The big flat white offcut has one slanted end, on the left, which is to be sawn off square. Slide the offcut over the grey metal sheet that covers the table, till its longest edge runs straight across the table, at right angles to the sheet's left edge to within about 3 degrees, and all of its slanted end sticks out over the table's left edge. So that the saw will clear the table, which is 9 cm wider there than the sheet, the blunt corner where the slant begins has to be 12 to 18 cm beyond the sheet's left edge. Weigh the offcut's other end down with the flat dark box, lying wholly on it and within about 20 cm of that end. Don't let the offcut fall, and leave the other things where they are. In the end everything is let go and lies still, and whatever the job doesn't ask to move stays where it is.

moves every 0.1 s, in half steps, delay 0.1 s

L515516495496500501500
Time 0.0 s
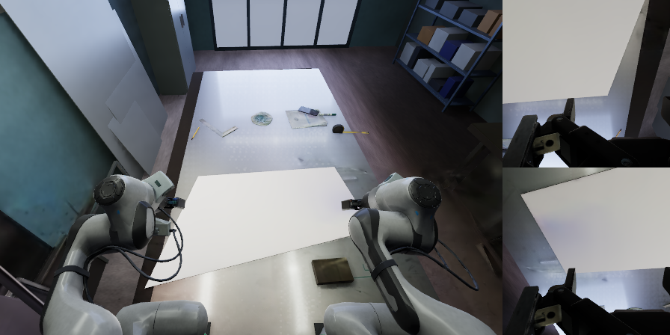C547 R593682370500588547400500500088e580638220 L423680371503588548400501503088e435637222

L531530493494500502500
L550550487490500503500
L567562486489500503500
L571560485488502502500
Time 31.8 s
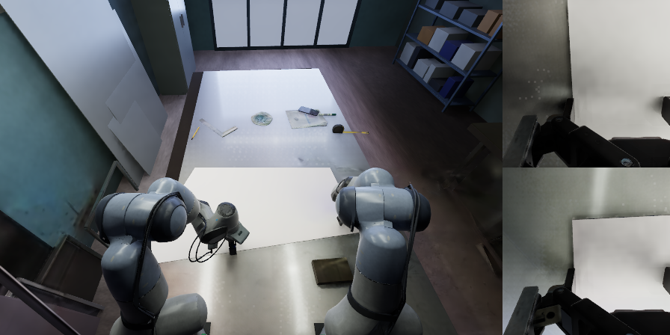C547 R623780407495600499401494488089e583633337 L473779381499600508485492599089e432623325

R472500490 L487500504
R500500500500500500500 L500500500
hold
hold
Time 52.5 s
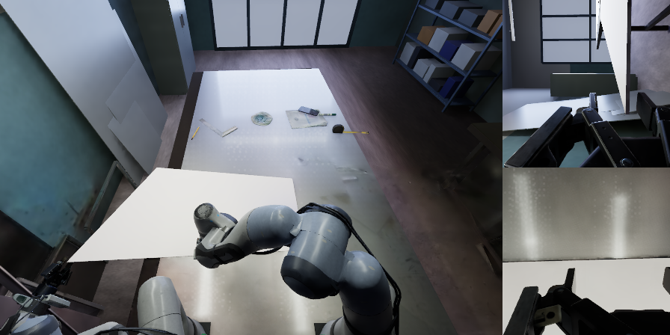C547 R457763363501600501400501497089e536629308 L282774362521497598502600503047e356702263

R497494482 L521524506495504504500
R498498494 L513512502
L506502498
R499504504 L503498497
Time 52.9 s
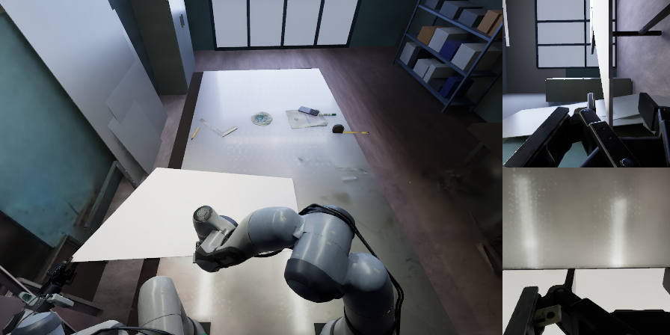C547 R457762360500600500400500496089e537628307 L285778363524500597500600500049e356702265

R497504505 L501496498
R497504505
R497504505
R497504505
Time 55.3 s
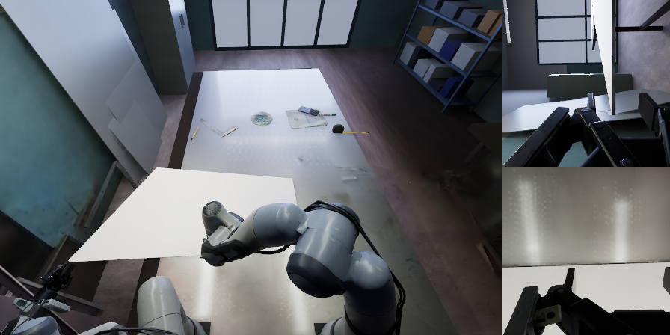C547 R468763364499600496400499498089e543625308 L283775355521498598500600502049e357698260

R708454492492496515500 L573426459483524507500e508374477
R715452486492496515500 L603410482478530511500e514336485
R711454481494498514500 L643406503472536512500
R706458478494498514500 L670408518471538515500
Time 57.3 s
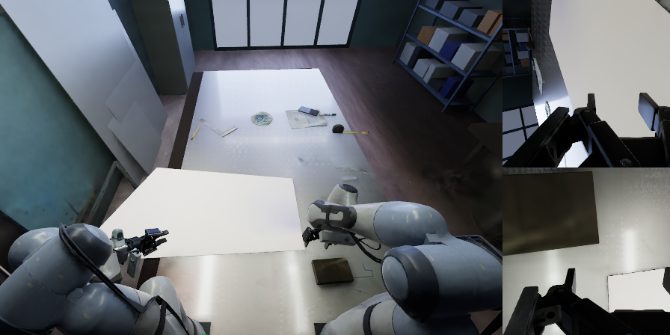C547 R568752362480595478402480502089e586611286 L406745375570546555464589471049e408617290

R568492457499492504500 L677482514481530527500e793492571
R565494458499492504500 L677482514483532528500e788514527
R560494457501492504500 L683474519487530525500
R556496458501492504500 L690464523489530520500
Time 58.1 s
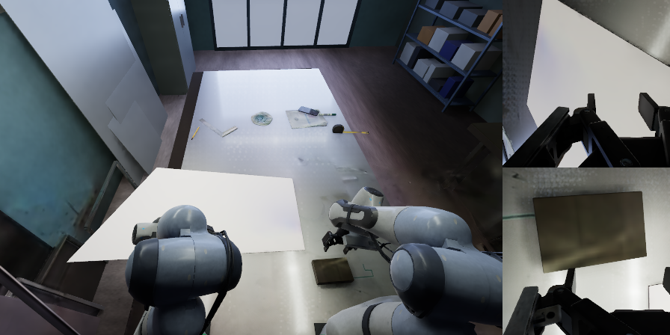C547 R587753357477594476403477503089e590612284 L460748373570567525442574466049e469619292

R544510460499492502500 L720464495492528509500
R544516460499492502500 L725462491492528509500
R540522461498492501500 L729460484492528507500
R540526461498492501500 L733458476493526506500
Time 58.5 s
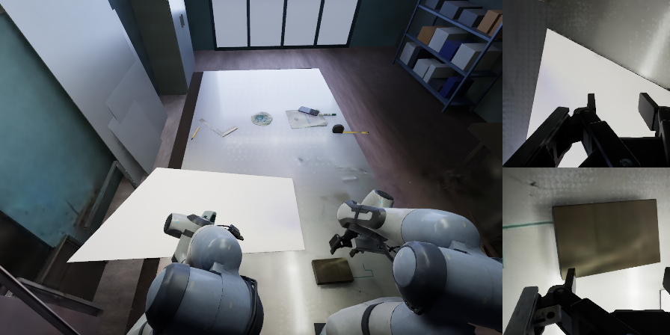C547 R593754354475594476403475503089e591612283 L487749368567573512433567468049e478624276

R537532464498492501500 L736458465493526504500e508522416
R536536466498492499500 L736460451493526504500e503520426
R533538469498492499500 L737468442492526502500
R529540471498492499500 L740476437492524500500
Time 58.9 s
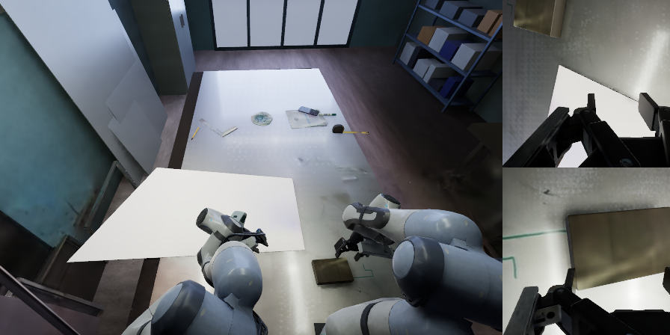C547 R598756351473593474404473504089e591612285 L513750361563578500426560471049e481627266

R522536475499492498500 L742492438492522500500
R517530478500494500500 L743504440491522498500
R510522485 L727514451493520498500
R504514486 L712520462493520496500
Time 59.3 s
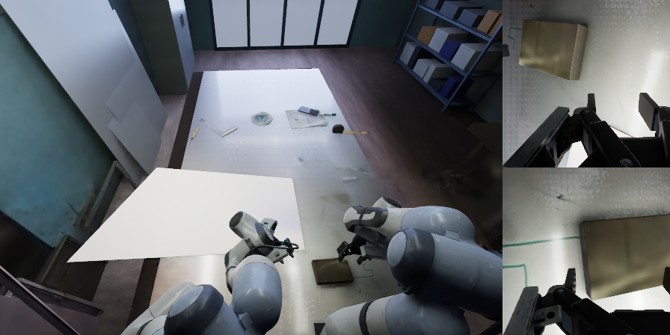C547 R601760349474593472403474503089e591612289 L540754350559580491421555474049e485631263

R499510490 L680516475494516495500
R498508492 L657512480496514495500
R498508492 L627494485498512494500
R498508492 L604478484498512492500
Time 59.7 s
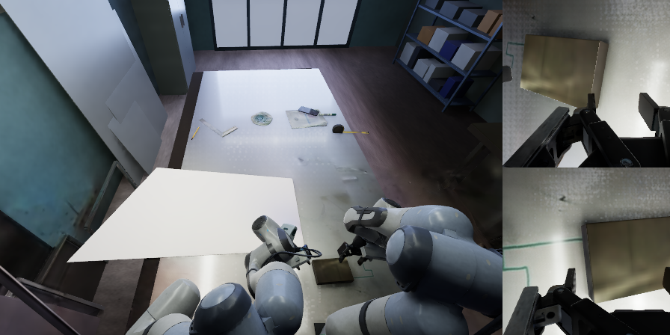C547 R602761348475593472403474503089e591612290 L555763347556582486418552476049e493638265

R498508492 L591464483497510490500
R496506493 L586456481497510489500
R496504495 L586452481496510487500
R496500499 L585452479496510487500
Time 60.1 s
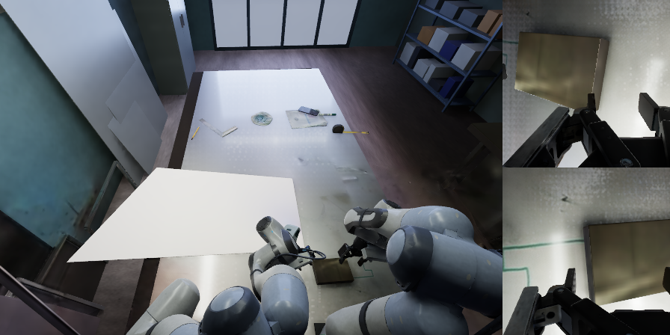C547 R602762347475593473404474501089e591612290 L557765348555583486417551477049e496641264

L576456483498508488500
R497498503 L555466490500506492500
L530480495
L510492497
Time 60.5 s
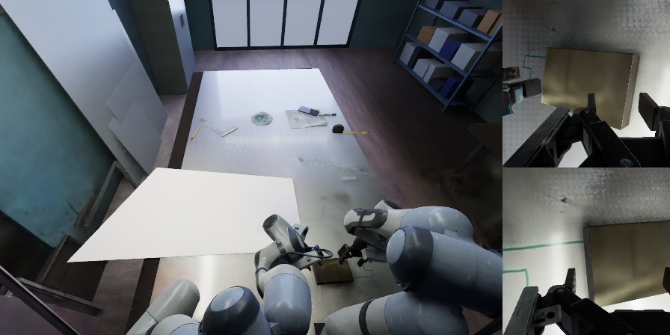C547 R602762347474593473404474501089e591612290 L568759345559579482420556479049e496641264

hold
L495504497
L495502497
L495502497
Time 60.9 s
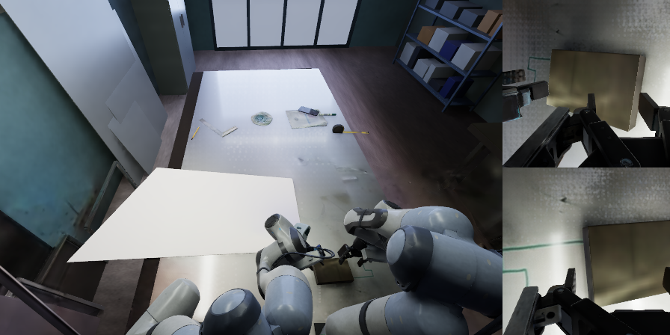C547 R602762347474593473404474501089e591612290 L568759345559579483419556480049e496642263

L496500499
L496500499
L496500499
hold
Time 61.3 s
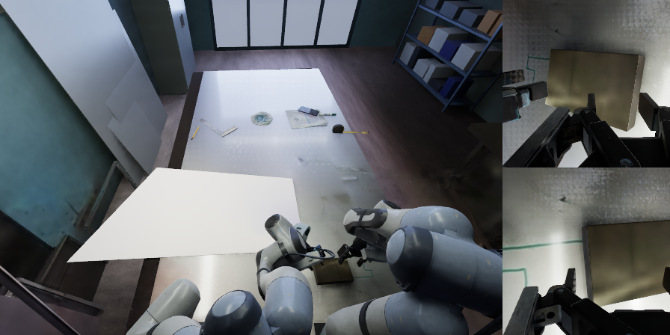C547 R602762347474593473404473501089e591612290 L568759346558579483419555480049e496642263

hold
hold
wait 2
R496510499 L504510499
R489522499 L508520498
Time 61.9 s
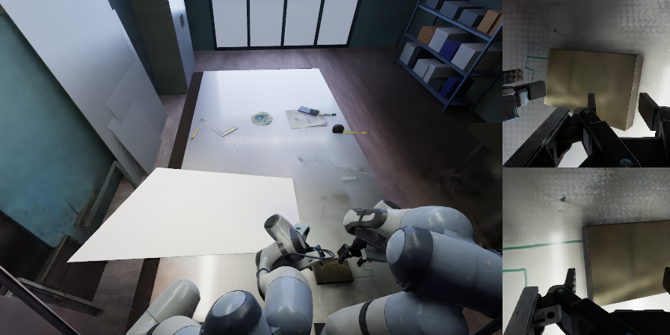C547 R602762347474593473404473501089e591612290 L568759345559579483419555479049e496642263

R486538496 L510538497
R487552491 L510552499
R494554487 L508554506
R500556485494496495500 L508554514
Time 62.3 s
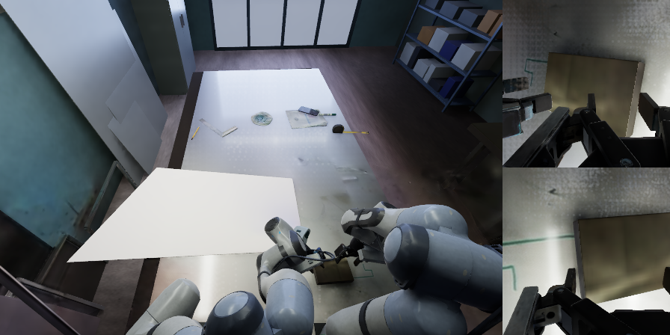C547 R598765348472593476404472502089e590612293 L569763343559579483420555477049e498644263

R504550486494496495500 L510546518
R505542488494496495500 L513538517
R498532488495496497500 L519526515
R491522492497496497500 L525518513
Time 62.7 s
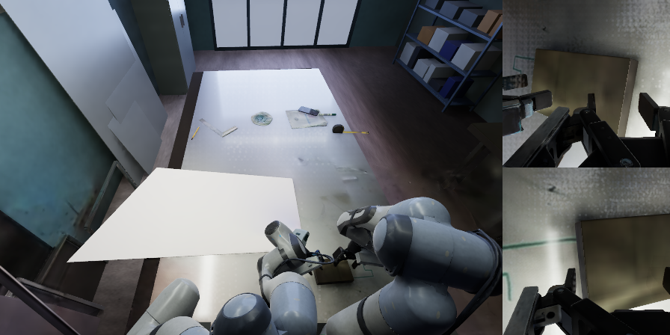C547 R598770348473593475404473502089e588613299 L568768344559579483420555477049e500647263

R490516495 L525512513
R486512494 L527510513
R485512490 L527510513
R484512488 L525512513
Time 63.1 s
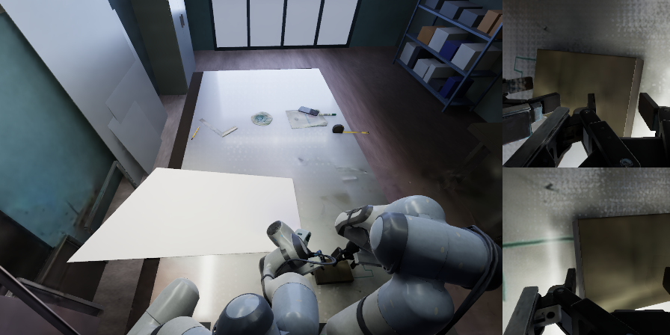C547 R597771348474593474404473501089e587614301 L571768344559579483419555479049e501648263

R488512489 L520512513
R491510490 L516514512
R495510491 L514514511
R495510491 L512512511
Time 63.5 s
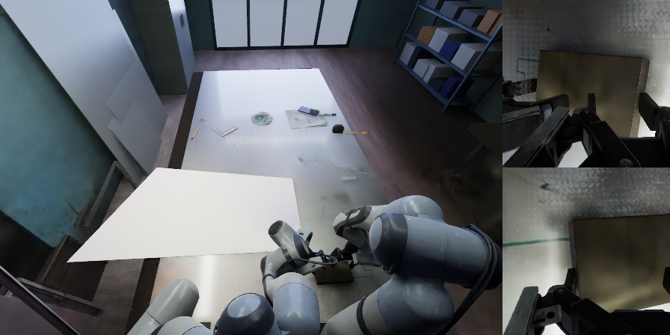C547 R596771348474593474404473500089e587614301 L572768344559579483420556479049e501649263

R495510491 L512512511
R495510491 L510510512
R497510490 L507506508
R497508490 L507502504
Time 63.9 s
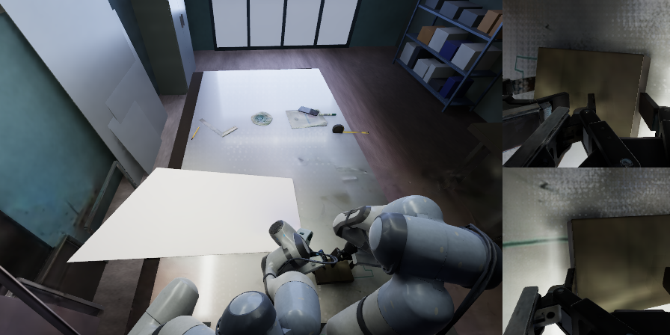C547 R595771348474593475404473500089e587614301 L572770345559579483419555479049e502650264

R497506490 L508498500
R498504492 L508498498
R498502492 L508496498
R498502492 L508496498
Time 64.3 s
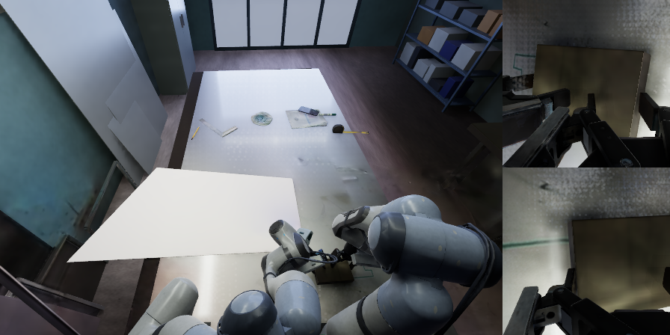C547 R595772347475593474403474500089e586614301 L572770346559579483419555479049e502650265

R498502492 L508496498
R498502492 L508496498
R496502493 L508496498
R496500495 L506496498
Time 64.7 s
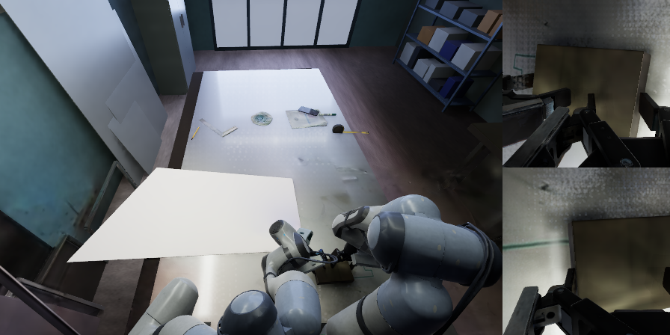C547 R596772347475593474403474500089e586614302 L573770346559579483419555479049e503650265

R494500495 L506498498
R495498497 L506498498
R495498497 L505498496
R495498497 L505498496
R495498497 L506498498
R495498497 L505498496
R495498497 L505498496
R495498497 L505498496
R495498497 L505498496
R495494497 L506490498
R493488498 L506484498
R493478498 L506472498
R493468498 L506458498
R491454498 L504440499
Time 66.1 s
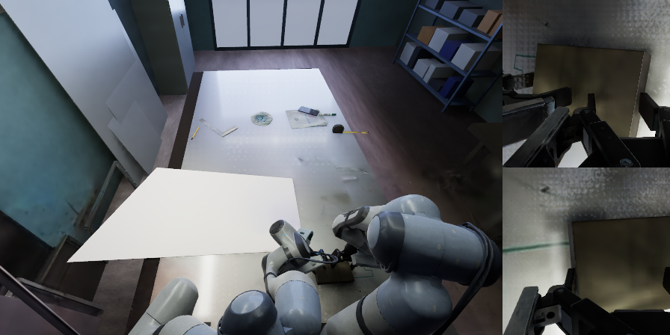C547 R596773346475593473403475502089e586614301 L573770346559579483419555479049e502650265

R487438504 L500422500
R468434524504496505500 L484422509
R450436542506496505500 L468428518
R433448555504496505500 L450444527494498495500
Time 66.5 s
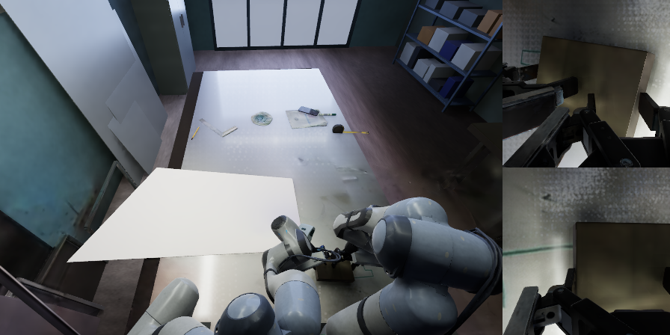C547 R595768348476593472403475502089e587613298 L572764350557581485418554481050e501649264

R426460560503494503500 L442458530492496494500
R436470550501494504500 L453468518492498494500
R439476547502496506500 L456472515494500493500
R446480543500498506500 L464472511494502493500
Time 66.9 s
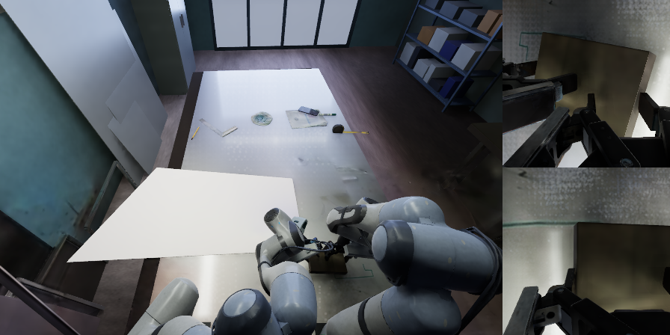C547 R588766353477593473403476500089e586613297 L565762356556582487418553478050e501648266

R450482542 L469472507495502491500
R460484535 L479470498493504492500
R462488534 L482474495493504492500
R465490531 L483474493493504492500
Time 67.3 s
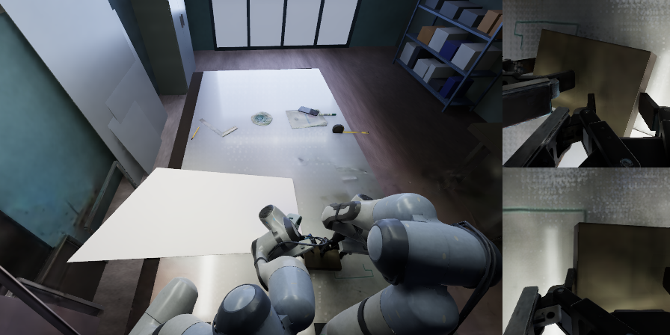C547 R584765357476593473403475499089e584613299 L561762360556582487418553477050e501647268

R466490533 L485476492495504491500
R466490533 L485478492495504491500
R469490530 L488476489495504491500
R471490529501496504500 L490478488495504491500
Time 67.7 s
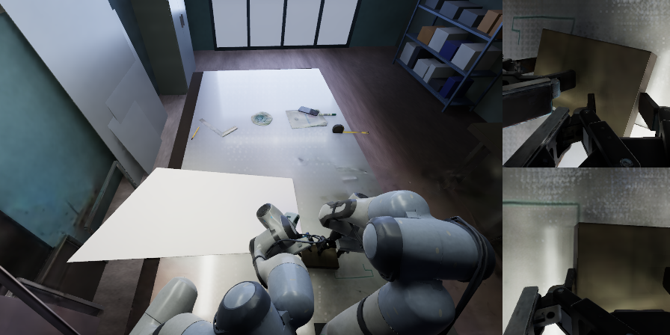C547 R582766359476593472403475500089e583614302 L558762362556582487418553477050e502647270

R471492529 L490480488495504491500
R471492529 L490482488495504491500
R473490527 L492482488493504492500
R476490526 L495482485493504492500
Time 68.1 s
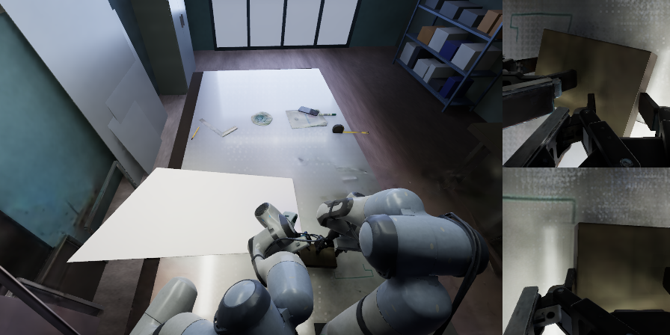C547 R580767359476593472403475500089e582614303 L557763363557581487418553477050e502647271

R480488525 L499480484496504493500
R482486524 L501480481496504493500
R482484524 L503480480496504493500
R482484524 L503480480496504493500
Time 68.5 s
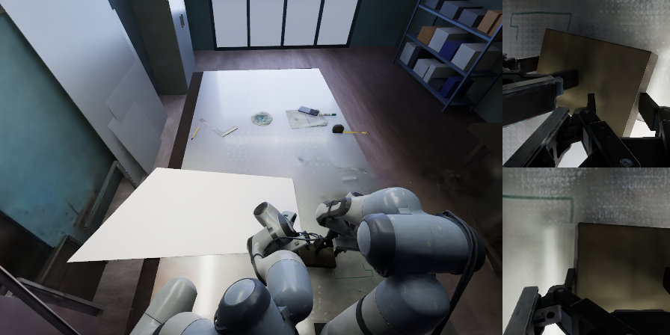C547 R580767360476593471403475500089e581614304 L556763364557581487419553477050e502647271

R482484524 L503480480496504493500
R482484524 L503480480496504493500
R482484524 L503480480496504493500
R482484524 L503480480496504493500
R482484524 L503480480496504493500
R482484524 L503480480496504493500
R482484524 L503480480496504493500
R477484528503496503500 L497480484496504493500
R472484533503496503500 L492480488496502493500
R463484542503494503500 L482480495496500493500
R454482549503492503500 L475478501496498493500
R442482559503490503500 L464478511496496493500
R436482565501488504500 L457476517496494493500
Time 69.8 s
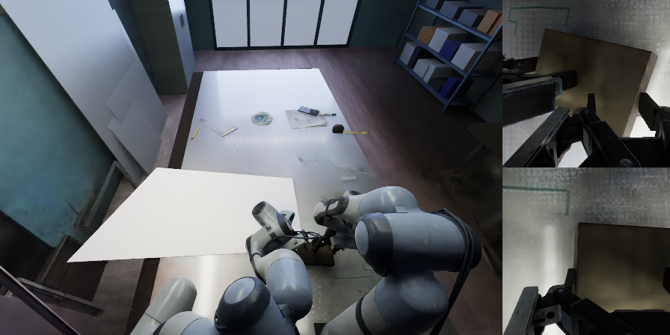C547 R577767363478593472403476497089e580615306 L554763366557582489419553475050e502647273

R426482574501486504500 L447474524496494493500
R418484581499484504500 L442474528495492491500
R413484586499484504500 L436474531495490491500
R410486589499484504500 L435474534495490491500
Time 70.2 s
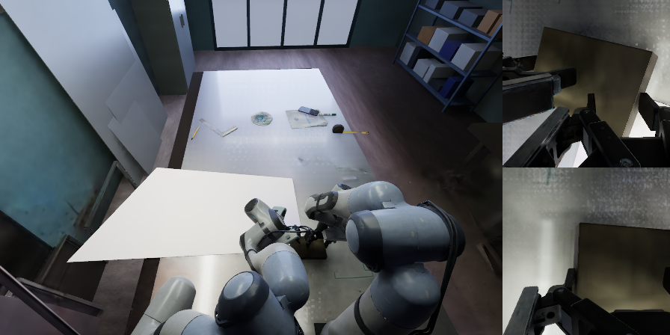C547 R569766371479593471404475490089e576617311 L545763374557582493421553470050e502647276

R426488572499488502500 L452474521495494491500
R427488572499488502500 L454476520495494491500
R424486575499488504500 L452476521495492491500
R434484566501490504500 L462476511495496491500
